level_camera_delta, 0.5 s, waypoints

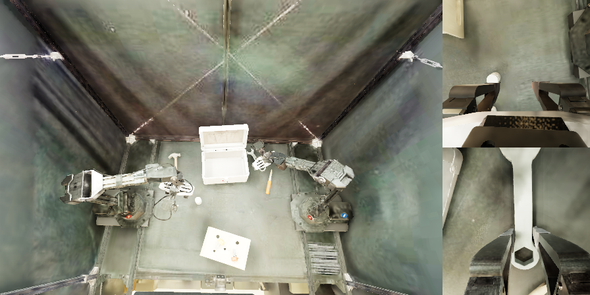R 239 1122 448, -14 96 24, 86 0 51, 22. L -189 958 220, -4 98 -18, -98 0 22, 49. Camera 1137, 1 90 44, 100 -1 0

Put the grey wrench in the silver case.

R508372448499497501478 L500500500500500500501
